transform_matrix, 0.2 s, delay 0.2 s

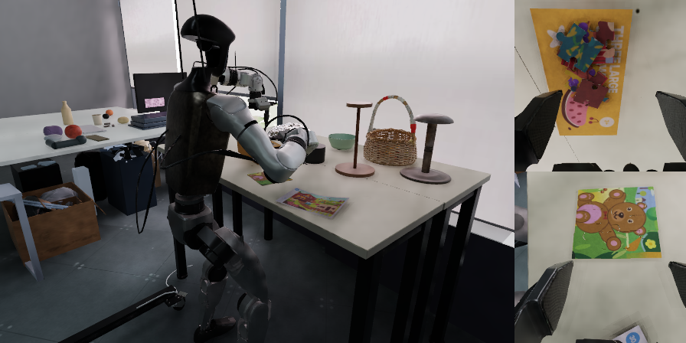R 246 -70 68, 12 74 -66, 99 -16 -1, 82. L 343 225 154, 2 0 -100, -99 16 -2, 82. Camera -397 -835 400, 54 77 -33, 82 -58 0
right matrix: 0.110 0.987 0.116 0.246 0.650 -0.160 0.743 -0.070 0.752 -0.007 -0.659 0.068; gripper: 0.082
left matrix: -0.160 -0.987 0.023 0.343 -0.987 0.160 -0.005 0.225 0.001 -0.023 -1.000 0.154; gripper: 0.082

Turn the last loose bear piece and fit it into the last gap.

done
